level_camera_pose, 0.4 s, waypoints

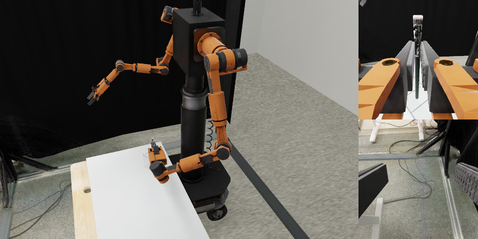R -619 990 1663, -71 67 -21, -29 0 96, 73. L -145 1017 1233, -23 18 96, 97 0 23, 7. Base. Camera 1218, 0 56 83, 100 0 0
R345748666429567479471500596073 L464754558477518596597500523007 B500500500

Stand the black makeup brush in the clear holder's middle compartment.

R345748666429567479471499596073 L463762558478517596597498523000
